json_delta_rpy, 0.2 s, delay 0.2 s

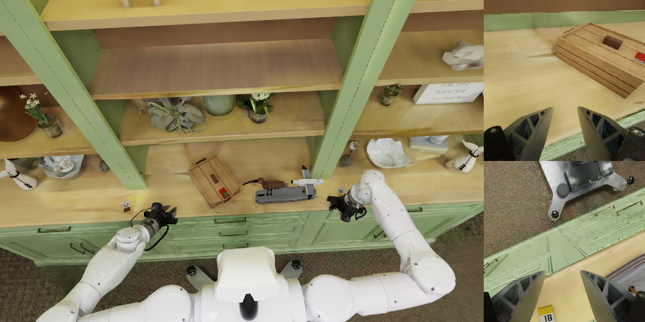R 381 -410 96, 11 14 -98, 40 90 17, 44. L 447 307 90, 72 -32 -62, -35 -93 8, 28. Camera -85 4 1265, 54 -2 -84, -7 -100 -2

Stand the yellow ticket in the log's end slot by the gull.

{"right": {"position": {"x": 19.9, "y": -18.4, "z": -5.1}, "rotation": {"roll": -2.6, "pitch": -0.7, "yaw": 1.3}, "grip": 0.52}, "left": {"position": {"x": 3.2, "y": 28.2, "z": -5.0}, "rotation": {"roll": 0.7, "pitch": 1.6, "yaw": 5.0}, "grip": 0.34}}
